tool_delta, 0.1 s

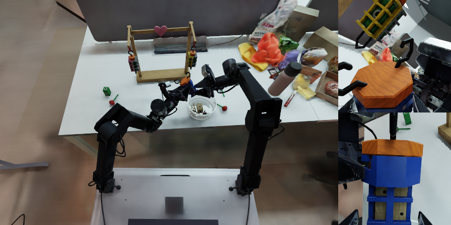R 121 698 512, -91 42 -2, 15 36 92, 57. L 69 680 517, 65 -17 74, 45 -70 -56, 52. Camera 865, -1 87 48, 100 1 0

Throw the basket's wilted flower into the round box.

R502501509500500500501 L500500500500500500459
